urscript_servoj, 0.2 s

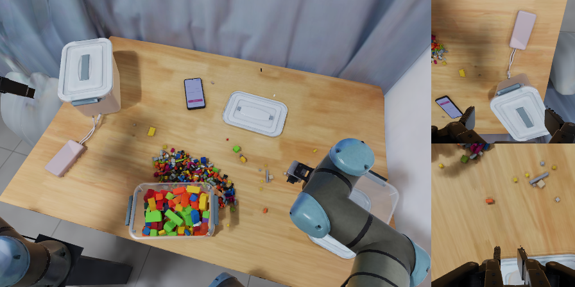R joints 66 -105 129 -114 -91 85, 368 -371 147, 0 0 -100, 95 -31 0, 24. L joints 73 -125 113 -102 -82 -15, 375 413 399, 44 1 -90, -1 100 1, 88. Camera 100 -175 897, 46 13 -88, 27 -96 0
servoj([1.1526, -1.8382, 2.2502, -1.9822, -1.5803, 1.4780]) # right
rq_move(186) # right
servoj([1.2691, -2.1900, 1.9639, -1.7883, -1.4345, -0.2621]) # left
rq_move(0) # left

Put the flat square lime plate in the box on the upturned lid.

servoj([1.3255, -1.8685, 2.3224, -2.0237, -1.5793, 1.8093]) # right
rq_move(185) # right
